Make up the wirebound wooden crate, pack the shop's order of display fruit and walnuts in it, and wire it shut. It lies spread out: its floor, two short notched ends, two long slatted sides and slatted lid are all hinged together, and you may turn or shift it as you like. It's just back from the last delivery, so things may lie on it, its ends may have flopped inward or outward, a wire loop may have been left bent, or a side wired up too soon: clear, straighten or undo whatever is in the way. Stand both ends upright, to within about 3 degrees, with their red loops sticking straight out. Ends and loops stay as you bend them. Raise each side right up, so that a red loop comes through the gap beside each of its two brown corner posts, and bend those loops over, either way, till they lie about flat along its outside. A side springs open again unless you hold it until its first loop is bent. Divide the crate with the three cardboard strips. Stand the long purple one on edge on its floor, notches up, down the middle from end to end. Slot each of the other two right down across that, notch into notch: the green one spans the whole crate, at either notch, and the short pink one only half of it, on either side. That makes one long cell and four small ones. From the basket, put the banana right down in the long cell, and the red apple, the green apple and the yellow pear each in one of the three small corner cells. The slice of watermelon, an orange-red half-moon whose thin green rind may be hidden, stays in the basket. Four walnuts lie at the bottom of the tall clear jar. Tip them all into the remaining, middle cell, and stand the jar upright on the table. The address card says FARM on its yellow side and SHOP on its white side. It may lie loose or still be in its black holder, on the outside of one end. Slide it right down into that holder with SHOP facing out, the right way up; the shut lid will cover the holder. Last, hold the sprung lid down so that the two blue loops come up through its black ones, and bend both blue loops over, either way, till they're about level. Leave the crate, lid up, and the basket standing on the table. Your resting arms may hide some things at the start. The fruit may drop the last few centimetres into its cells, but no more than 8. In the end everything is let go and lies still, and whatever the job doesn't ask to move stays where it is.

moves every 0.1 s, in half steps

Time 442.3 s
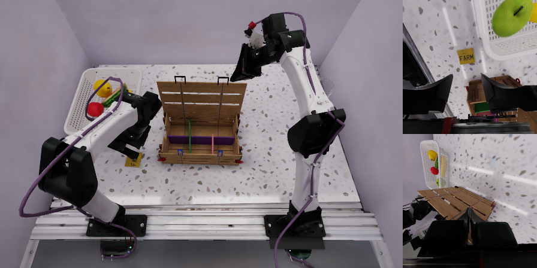C560 R531656394441572535580557519000 L442690342451587506522505597077

R497582521478522492500 L473544502520484530500
R497588518481514493500 L477540507516490526500
R498598513481510493500 L478544505511494525500
R496608511481506493500 L480542504507498523500
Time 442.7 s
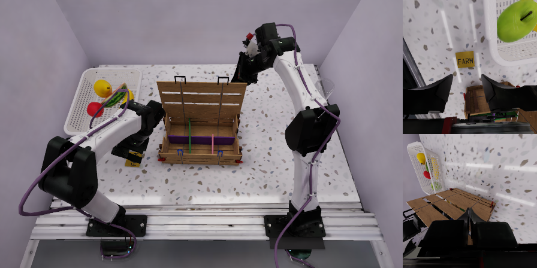C560 R531667396445577531582556506000 L442695343448585509516499599077

R498610510482504491500 L483540504504500520500
R496608508484502493500 L483540501501502520500
R498582507489502493500 L482536500498502523500
R495582504489500493500 L482536497495502522500
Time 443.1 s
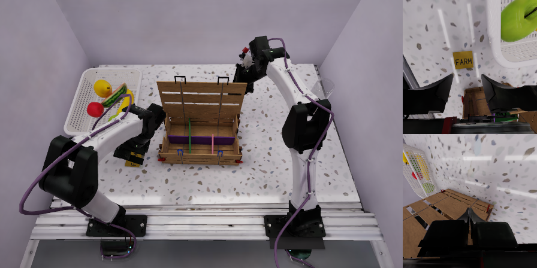C560 R531682396447581524584555500000 L442699343448585511515496599077

R494586502489500493500 L482534497495502522500
R493584501489500493500 L479534494495502522500
R488590495488500495500 L478530492495502522500
R485584492490500495500 L478526492495502522500
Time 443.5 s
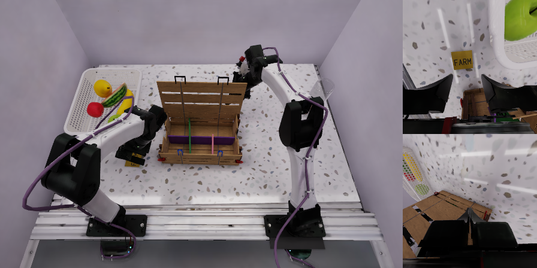C560 R530693396448583519585553497000 L443701344448585512515495599077

R486560493493500495500 L478522492495502522500
R484548493 L477520491494502524500
R484540493 L477518491494504524500
R489536491 L477518488492504522500
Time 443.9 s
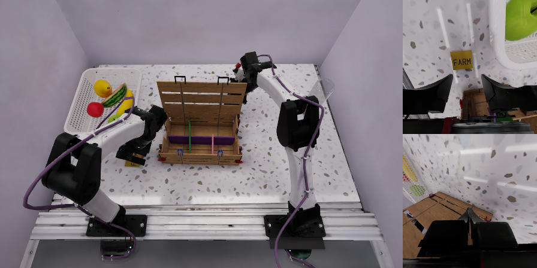C560 R527699394449584517585553496000 L443702344448585512514495599077

R493534488 L477516488492504522500
R494522492 L477516488492504522500
R495518494 L477516488492504522500
R495510494 L477516488492504522500
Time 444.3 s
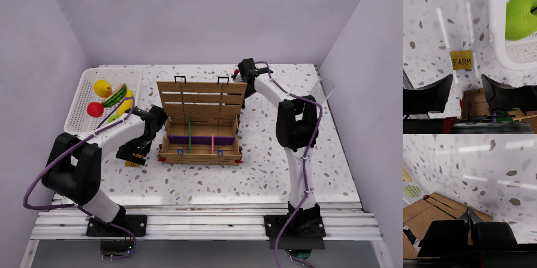C560 R527705392449585515585552494000 L443702344448585512514495599077

R495504494506500498500 L477516488492504522500
R495502494507500499500 L477514488492504522500
R498498494507500499500 L477514488492504522500
R497490497507500499500 L478512490492502522500
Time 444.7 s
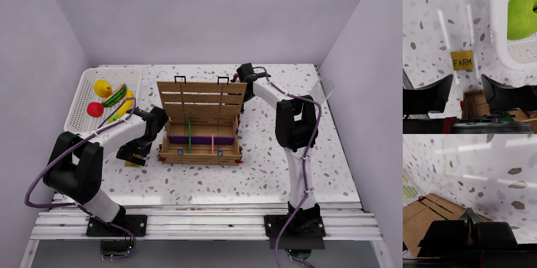C560 R526709390449585514585552493000 L443703344447584512515496599077

R497480503510500499500 L478508492495502519500
R500478500509500498500 L479508491494502518500
R503476500509500498500 L479506491494502518500
R503476500507498496500 L479506491496502517500
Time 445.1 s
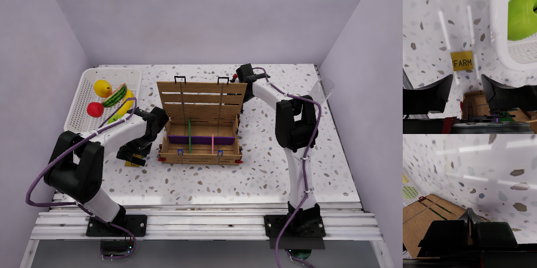C560 R525709391449584515585553494000 L442703344446583512515496599077

R503476500507498496500 L479506491496502517500
R504476499507498496500 L479506491496502517500
R504476499506500498500 L479506491496502517500
R503476500506500498500 L481506493496502517500
R503476500506500498500 L484506493494502515500
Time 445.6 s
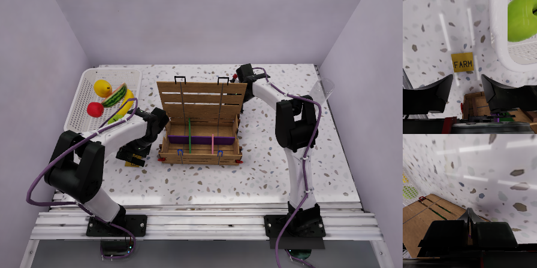C560 R525709391449584515585553494000 L442703344444582512516497599077

R504476499507498496500 L486504493495500512500
R504476499507498496500 L489502493496500508500
R504476499507498496500 L489500493496500508500
R503476500506500498500 L491500492496500508500
R504476499506500498500 L492500494496500508500
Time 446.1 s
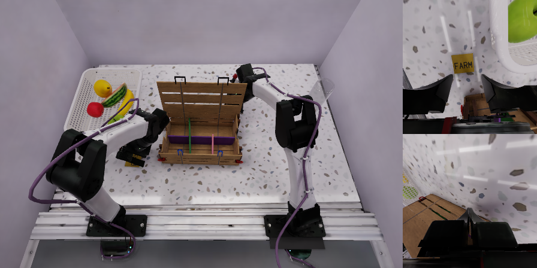C560 R526709391449585516585552494000 L441704344443581511516497599077

R502478499506500498500 L492500494496500508500
R502478499506498498500 L492500494495500507500
R502478499506498498500 L492500494497500505500
R500478500506498498500 L492500494497500505500
R500478500 L492500494497500505500
R500478500 L492500494497500505500
R500478500 L492500494497500505500
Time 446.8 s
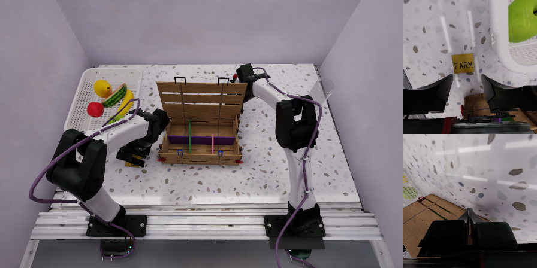C560 R526709391450585516585552494000 L441704344442581511516497599077

R502478499 L492500494497500505500
R500478500 L492500494497500505500
R500482497 L493500495497500505500
R500492497 L495500497
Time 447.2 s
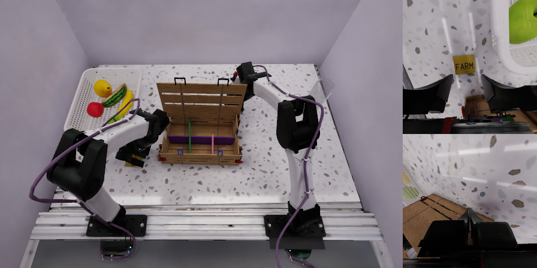C560 R526707391450585518585552495000 L440704343441580510516499599077

R500496494
R500496494
R500496494
R500496494
R502498493 L501500502
R505496493 L500502500
R509496492 L499506498501502502500
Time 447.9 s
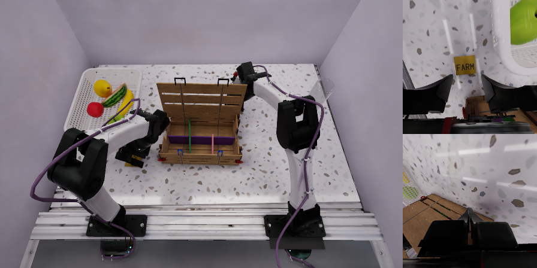C560 R526707391450585518586552495000 L440704343440579510516500599077

R514496491 L497508497
R524496491498498501500 L497514497501502504500
R532496491 L499518498
R536498493 L501522502
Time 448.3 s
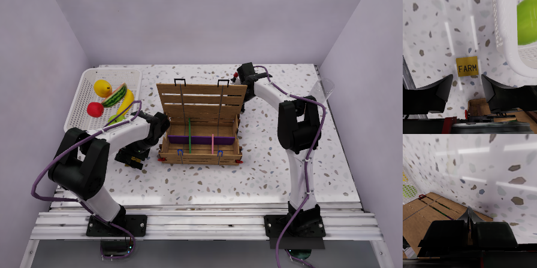C560 R527707390450585517586551496000 L439705341438578509516502599077

R546498495 L503526503
R539496496 L504520507
R536496496 L506518510506500498500
R535502494 L506516513506502498500
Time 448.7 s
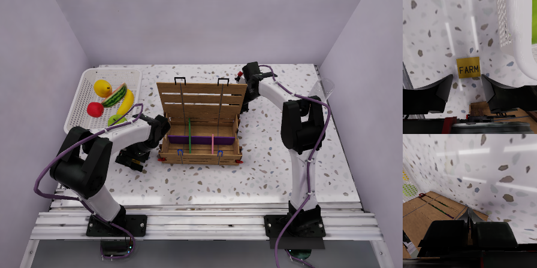C560 R530706390449584518585552496000 L438708340437578509516502599077

R536506493 L506518510
R536508493 L505516509
R539510493 L505516509
R542512494 L506514510
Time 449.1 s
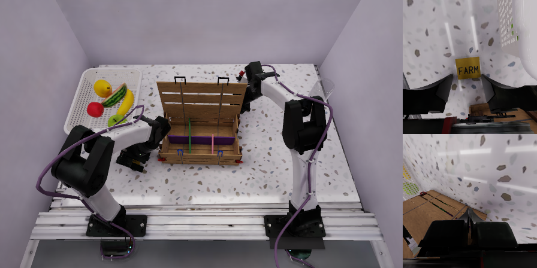C560 R532705390448583518584554497000 L438710341437577509516502599077

R542514494 L505514509
R540516492495500497500 L505512509
R539516493496500495500 L504508507
R536518490495500494500 L505506506
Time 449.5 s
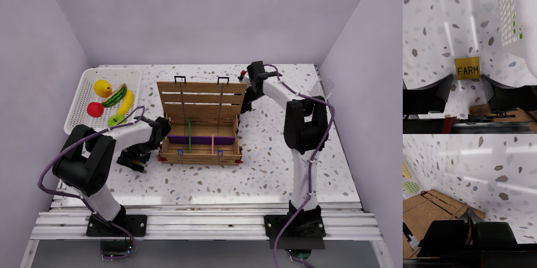C560 R533704390447583518584555498000 L438711341437577509516501599077

R535518492495500494500 L505506506
R532518491495502494500 L505504506
R532518491493502495500 L505504506
R532518491493502495500 L504504507
R530520493493502495500 L504504507
R530520493493502495500 L504504507
R530520493493502495500 L504504507
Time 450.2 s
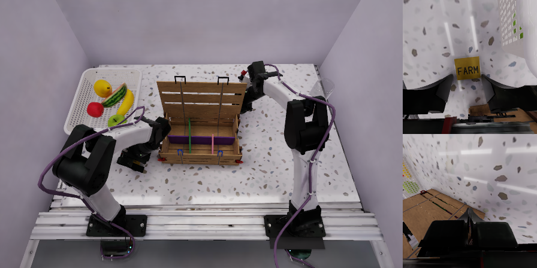C560 R533704390447583518584555499000 L439711341438578510517501599077

R530520493493502495500 L504504507
R530520493493502495500 L504504505
R528518492493502495500 L503504503
R522518492495500494500
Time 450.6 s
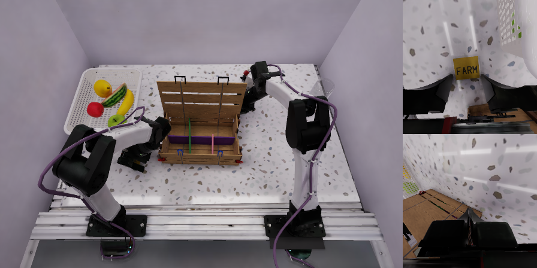C560 R537705390448583519584554497000 L439711341438578510517500599077

R511516491493500495500
R495510488
R485506492
R482506491
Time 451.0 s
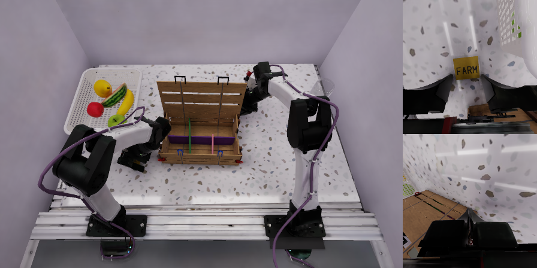C560 R540706390450585519586551496000 L439711341438578511517500599077

R481504493
R481504493
R481504493
R481504493
R481504493
R481504493
R482504491
R485504494
R486504496
R488504495
R486504493 L499502498
R487508488 L499500498
R487510482
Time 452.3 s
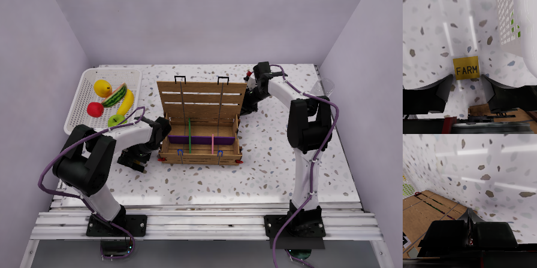C560 R540706390450585519586551496000 L439711341438577511518500598077

R490512472 L502500499500498500474
R490512467 L500500497500498500474
R492502465 L502500499500498500480
R490490467 L503500500502498499488
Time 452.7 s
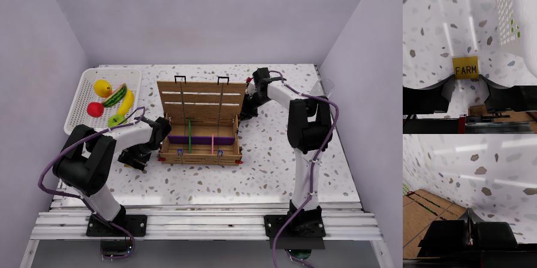C560 R540711386451586515586550494000 L439711341437577511518500598064

R491478474 L503500500502498499488
R489474475505498503500 L503500500502498499488
R491476476 L503494500
R490478479 L503488500
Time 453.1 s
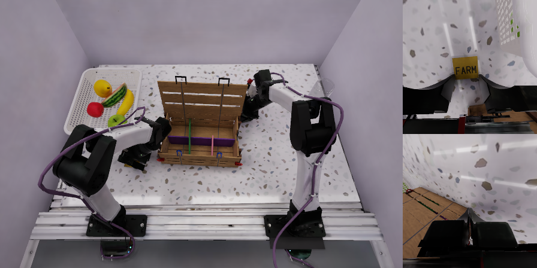C560 R541710384451585517586551495000 L439711341437577511518500598064

R489480483 L503474500
R488482486 L502460499
R488482489 L503438495
R488482492 L504416492
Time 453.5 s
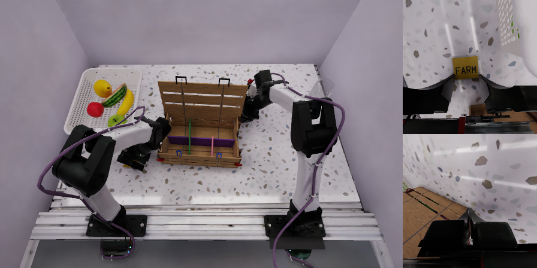C560 R541710383451585517586551495000 L438709341437577510518502598064

R488482502 L505410490
R489482509 L503414485
R491478523 L500436482
R494478534 L499454483
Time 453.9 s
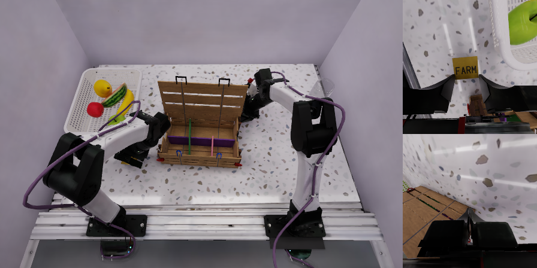C560 R541707384451586516586550495000 L439701340437577512518500598064

R502474540505500503500 L501466489
R510476533 L502470493
R520466517 L503470497
R529458515505502503500 L506472500502496496490
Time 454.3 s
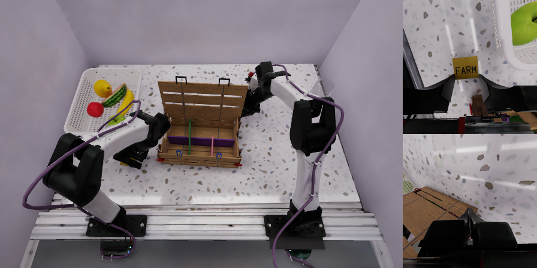C560 R542703387451586517586550496000 L438700338436576510518502598064

R529460512505502503500 L504472502503496495490
R523460509507502505500 L505472503503496495490
R515450511510500505500 L506474500503498495490
R510444515512500505500 L506474500503498495490
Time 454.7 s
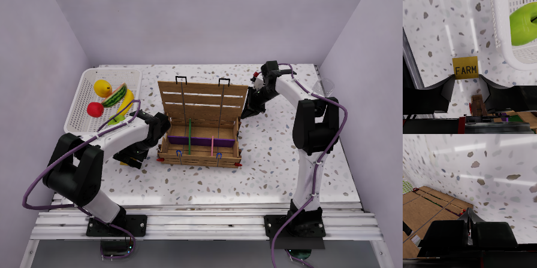C560 R546702385452587514587549493000 L439700339436576510518502598064

R508440519515500506500 L506474500503498495490
R507438520516500507500 L506474500503498495490
R508438519518500506500 L506474500503498495490
R507438520518500506500 L504478499
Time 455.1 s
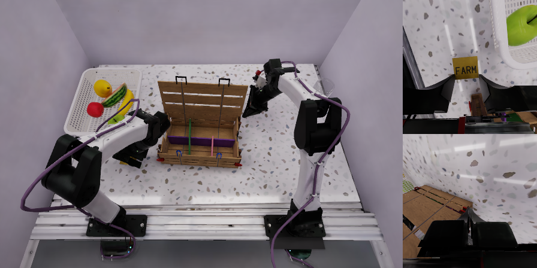C560 R548699385453587515587549492000 L439698339437577512518500598064

R507440520518500506500 L503486497
R502446521516500507500 L502496496
R500452521516500507500 L502502496
R498456520516500507500
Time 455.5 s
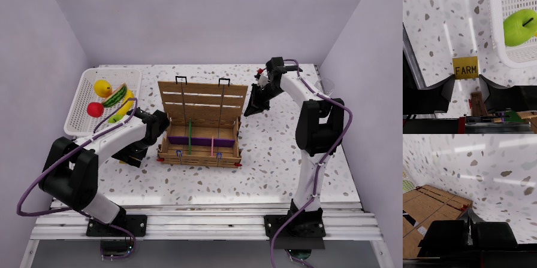C560 R549698385453587515587549493000 L439696339437577512518499598064

R495456519516498507500
R495456519516498507500
R495458519515500506500
R497458521514500507500
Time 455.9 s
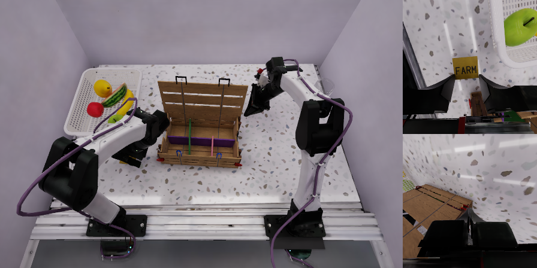C560 R549697385453587515587549493000 L439696339438577512518499598064

R497458521515500508500
R497458521516500507500
R497460521516500507500
R497462521515500506500
R495462519515500506500
R494462521515500506500
R497462521515500506500
R497462521515500506500
R497460521515500506500
R497462521515500506500
R497462521515500506500
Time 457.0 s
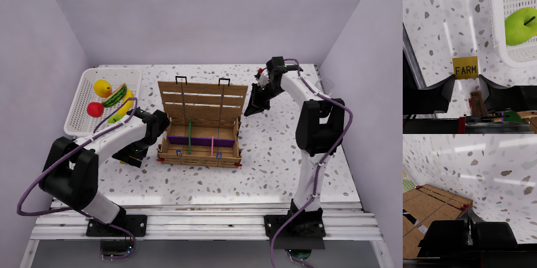C560 R549697385452587515587549493000 L439697339438578511517499598063

R495462522515500506500
R495460522515500506500
R495462522515500506500
R495462522516500507500
R497462521515500506500
R497462521515500506500
R497462521515500506500
R497462521515500506500
R497462521515500506500
R495464519515500506500
R495470519512500505500
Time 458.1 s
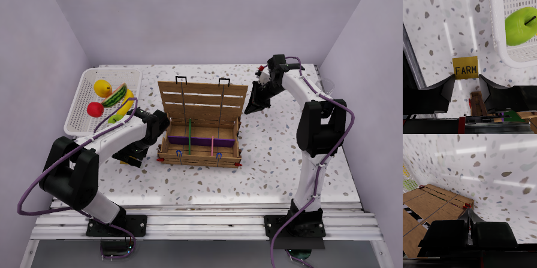C560 R549694386451586518586550494000 L439697339438578511517500598063

R496482514510500505500
R496494511505500503500
R498502507
R498502507
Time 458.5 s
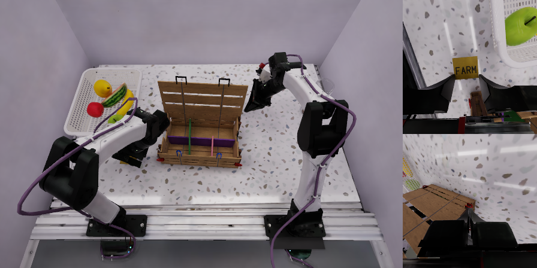C560 R549692387451585520586551496000 L439697339438578511517500598063

R505490503504500502540 L507490499498502501490
R513480502504500502540 L516478497496504501490
R525452492504500502534 L535456494491512502490
R536426483 L552440487487518500490
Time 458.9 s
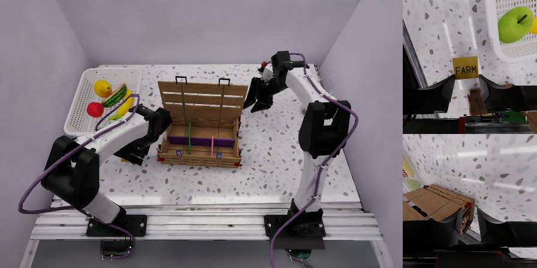C560 R551689387450584521586552496039 L443693340438578513521500598063

R532398463506496500500 L564432480485526497490
R522382445507492499500 L566432473484530493490
R499394430507488499500 L551450470484530490490
R481410427507486499500 L539466472487530488490
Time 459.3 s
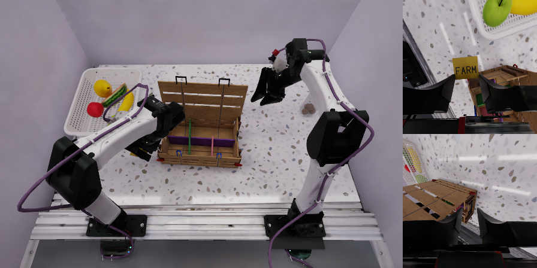C560 R555671382450583527586551501039 L453683339444581518534502594063

R472430429506486500500 L529478476491530484490
R475464448500488500500 L521480482494524484490
R466472447500486500500 L527480488500526482490
R464472444500486500500 L533484493503528479490
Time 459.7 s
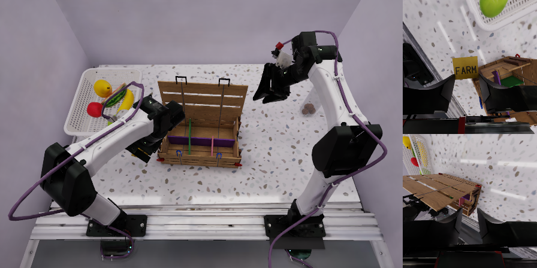C560 R553659375449581530586551509039 L455680337450584521543503590063

R458462438502486499500 L540486498506532476490
R465468446502488499500 L534490497506528479490
R466464447503488500500 L533492496506528479490
R467466449503490500500 L534496497506530479490
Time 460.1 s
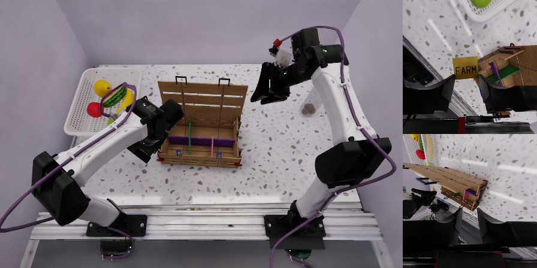C560 R549651367447579532585550516039 L459678336460587528553498585063

R465460446504488499500 L539496496508534478490
R467466455504490499500 L536496499507528481490
R467458455504490499500 L537492500509530479490
R468454456507492499500 L540492501510530481490
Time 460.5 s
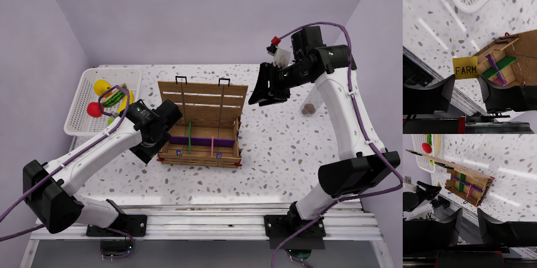C560 R544642359445577533583550524039 L462676336470589534562492578063

R466450453507490499500 L543492501512534480490
R471462462504494499500 L537492500510530481490
R472460461504494499500 L538492502513530481490
R472460461504496499500 L539492503513532481490
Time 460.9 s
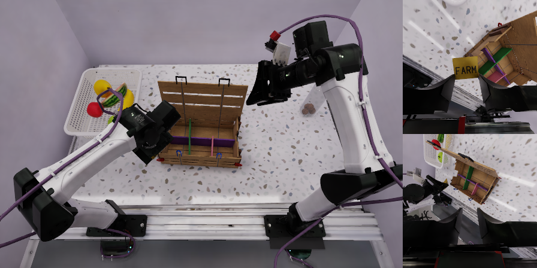C560 R540633352441573535581549533039 L466675335480589540570485569063

R467456455504494499500 L544492502514536480490
R473466465 L539490503514530483490
R463472466500498497500 L546486505519536479490
R453482469497498497500 L555482506522542476490
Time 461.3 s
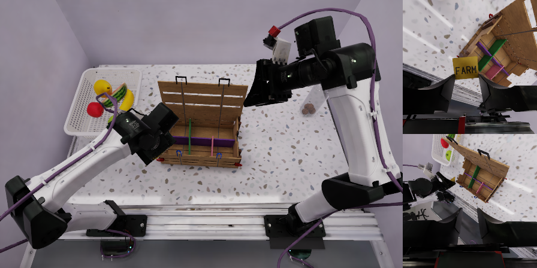C560 R535624345438570535578548540039 L469674334490588546578478559063

R436512483489498493500 L562480505528550474490
R431538498485500492500 L566474507532554473490
R439562520481506490500 L570472509535554473490
R444578539480510488500 L571468510538554473490
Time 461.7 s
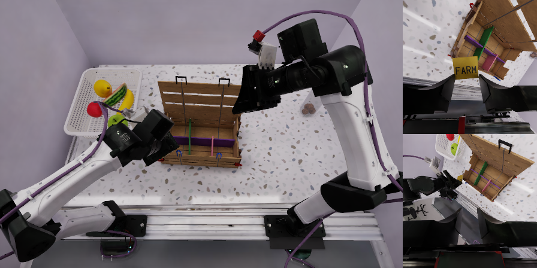C560 R527624339437572530576548543039 L474672333508584554586466539063

R456574547481512490500 L576466512541554474490
R465562548487510490500 L576464512542556475490
R474544540492508494500 L576460512545554475490
R479534534495506494500 L576458512548554476490
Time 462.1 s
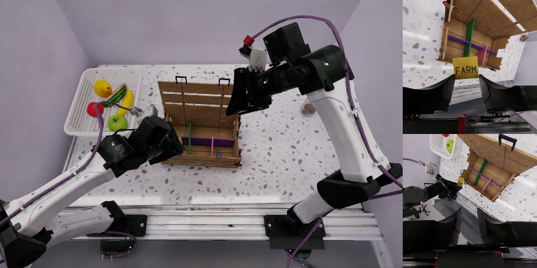C560 R525629341440575528578548539039 L481671333527575561589457514063

R480532530495506497500 L574454511551552473490
R480534530493506495500 L574450511553552473490
R480534530493506495500 L574446511556550474490
R482534528493506495500 L577442511557550475490
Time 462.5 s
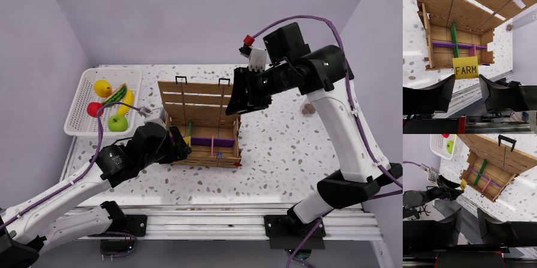C560 R524629341440575529578549538039 L487669332544562565587452487063

R482534528495504494500 L577440508559548474490
R482534528495504494500 L575436508562546474490
R482534528495504494500 L572434505563544473490
R482534528495504494500 L571428503566542473490
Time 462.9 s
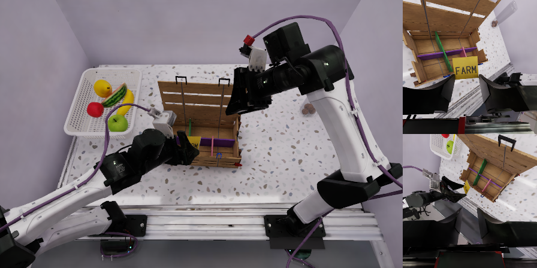C560 R524629341440575529579549538039 L494668333559547566580453462063

R482534528495504494500 L569424502569540470490
R482534528495504494500 L567420501569540470490
R482532525495504497500 L565418500571538469490
R489524517496504498500 L564414498574536469490
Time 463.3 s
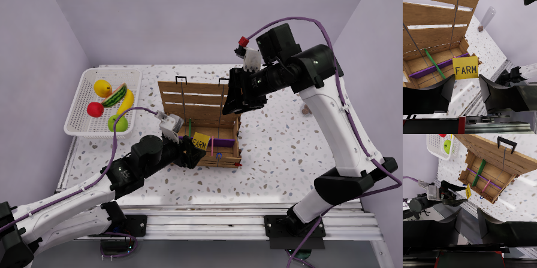C560 R523633344442577527580548537039 L501666333571529565570461441063

R494512508 L564418496574534469490
R496504501 L559422492572532471490
R496502498 L545422491561524473490
R496506493 L536418490556522471490
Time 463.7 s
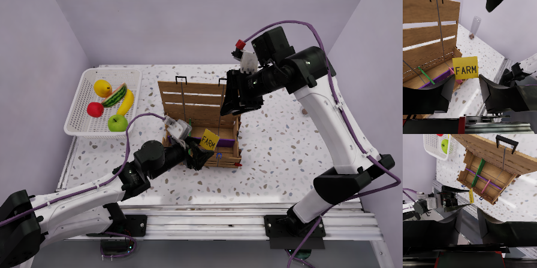C560 R522635345443577527581548535039 L507664334579512560561473426063

R497504490 L531418487552520472490
R495504488 L530428486549518474490
R497494487505500503500 L521440485542516478490
R498488486508500504500 L517442483537514479490
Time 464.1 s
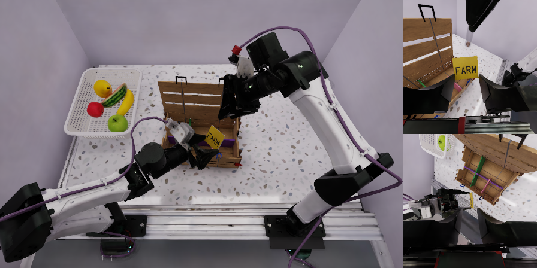C560 R520639345443579525581547535039 L511661334582501557556481419063

R498488486508500504500 L514442483534514479490
R500492484507502505500 L514446483533512480490
R500490487507502505500 L511454483529512481490
R502486490507502505500 L507456484526510484490
